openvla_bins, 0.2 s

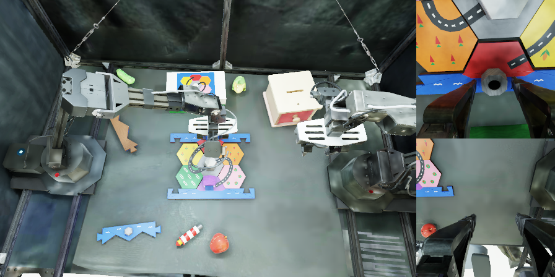R 275 36 707, -2 41 91, 100 2 1, 50. L 14 -4 953, -2 42 91, -100 -1 -2, 44. Camera 890, 1 -41 -91

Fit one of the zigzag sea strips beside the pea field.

128 128 128 128 128 128 216 128 125 122 128 128 128 192
